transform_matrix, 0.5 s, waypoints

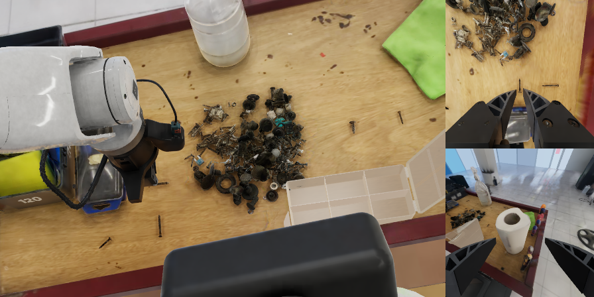R 262 -408 232, 76 31 -58, 39 -92 2, 89. L 359 186 46, 0 0 -100, -100 6 0, 22. Camera -3 -14 869, 42 9 -90, -13 -98 -16
right matrix: 0.525 0.392 0.756 0.262 0.237 -0.920 0.312 -0.408 0.818 0.016 -0.576 0.232; gripper: 0.089
left matrix: -0.057 -0.998 0.003 0.359 -0.998 0.057 -0.004 0.186 0.004 -0.003 -1.000 0.046; gripper: 0.022

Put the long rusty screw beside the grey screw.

left matrix: -0.056 -0.998 0.000 0.357 -0.998 0.056 -0.002 0.187 0.002 0.000 -1.000 0.011; gripper: 0.023
